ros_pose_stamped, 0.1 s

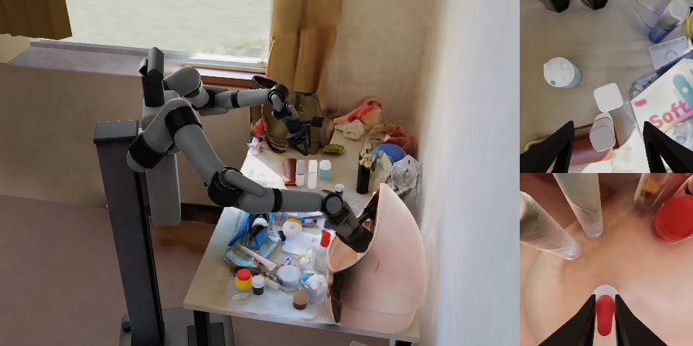R 570 -317 154, 46 28 -85, 51 -86 0, 15. L 508 223 170, 44 -18 -88, -38 -92 0, 57. Camera 97 -1530 1287, 11 82 -56, 99 -13 0
right_pose: {position: {x: 0.5696, y: -0.3169, z: 0.1538}, orientation: {x: -0.926, y: -0.255, z: -0.267, w: 0.075}}
right_gripper: {position: 0.0153}
left_pose: {position: {x: 0.5084, y: 0.2232, z: 0.1699}, orientation: {x: 0.950, y: -0.189, z: 0.243, w: 0.046}}
left_gripper: {position: 0.0570}

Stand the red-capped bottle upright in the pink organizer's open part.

right_gripper: {position: 0.0459}
left_pose: {position: {x: 0.5093, y: 0.2226, z: 0.1679}, orientation: {x: 0.952, y: -0.182, z: 0.243, w: 0.045}}
left_gripper: {position: 0.0563}
